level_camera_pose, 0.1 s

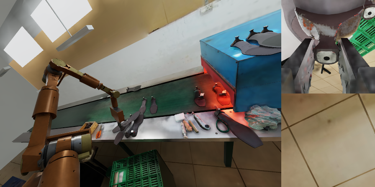R 464 961 -128, 21 94 28, 77 2 -64, 84. L -414 507 542, -27 93 -24, 66 0 -75, 14. Base. Head 45 40. Camera 617, -21 47 86, 92 40 0
R616740218521594528577502436084 L397627385473593476566500425014 B500500500 E500500

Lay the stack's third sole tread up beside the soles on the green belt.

R616740218521594528577501436084 L397624385473593476566500425000
